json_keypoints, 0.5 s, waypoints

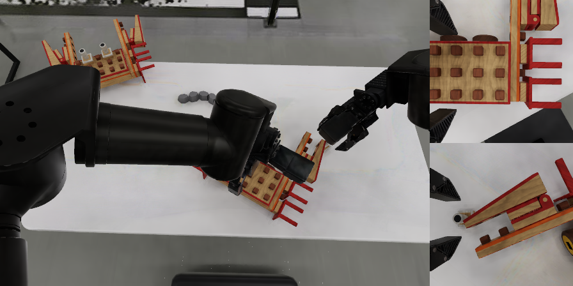R 518 -247 68, 0 0 -100, 79 62 0, 56. L 401 2 84, -5 -9 -99, -87 50 0, 103. Camera 213 86 740, 39 1 -92, 2 -100 0
{"right": {"points": [517.9, -247.1, 188.0, 488.1, -270.7, 68.1, 547.5, -223.9, 68.0]}, "left": {"points": [407.6, 12.5, 203.6, 347.8, 32.5, 84.4, 454.6, -28.8, 84.1]}}

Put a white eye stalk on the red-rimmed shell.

{"right": {"points": [518.0, -246.9, 138.6, 488.3, -269.6, 18.7, 547.6, -224.4, 18.6]}, "left": {"points": [407.3, 12.3, 203.5, 347.6, 32.4, 84.2, 454.4, -29.0, 84.0]}}
